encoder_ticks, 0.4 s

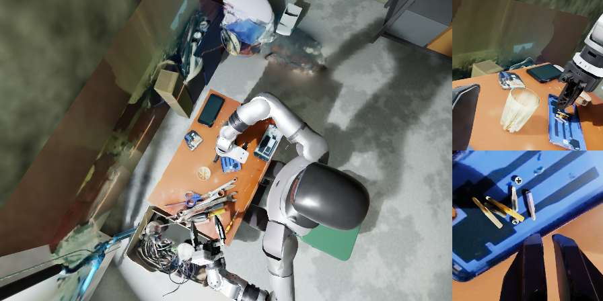R joints -106 -36 122 4 -5 -21 35, 258 -55 43, 2 6 -100, -4 100 6, 6. L joints 40 61 26 -20 -79 -1 -54, 201 193 191, 65 -76 -1, -71 -62 34, 77. Camera 173 94 933, 9 -19 -98, -90 -44 0
841,1643,3431,2096,1986,1809,2443,6,2507,2742,2346,1821,1152,2041,1435,77

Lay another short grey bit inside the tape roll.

804,1695,3488,2117,1943,1731,2404,5,2507,2742,2346,1821,1152,2041,1435,78
